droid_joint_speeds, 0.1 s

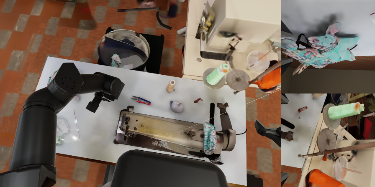R joints 23 -19 -41 -132 2 54 65, 353 -433 264, 74 32 -60, 38 -92 -2, 107. L joints -70 23 -134 -61 -51 -29 -84, 437 409 74, 24 88 -40, 6 40 91, 39. Camera 158 43 944, 29 5 -95, 17 -99 0

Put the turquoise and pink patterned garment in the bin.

[0.00, 0.00, 0.00, 0.00, 0.00, 0.00, 0.00, 0.00, 0.34, 0.03, 0.24, 0.06, 0.28, 0.73, -0.39, 0.59]
